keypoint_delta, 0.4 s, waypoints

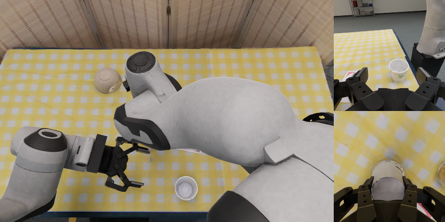R -60 770 327, 1 100 3, 85 -2 52, 46. L -68 674 116, 91 38 -14, -16 2 -99, 85. Camera 851, 0 92 40, 100 0 0

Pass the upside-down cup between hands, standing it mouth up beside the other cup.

R502486495500498496492502492 L500499499499503497501502506
